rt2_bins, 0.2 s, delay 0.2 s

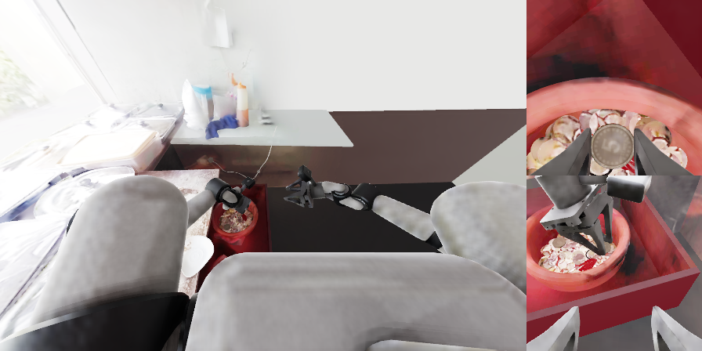R 435 -39 36, 22 87 -44, 97 -25 -1, 45. L 461 141 -88, 35 -25 -90, -58 -82 0, 27. Base. Camera 64 58 513, 70 0 -71, 0 -100 0

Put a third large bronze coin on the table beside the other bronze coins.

0 128 128 128 128 128 128 124 127 127 157 127 129 129 193 128 128 128
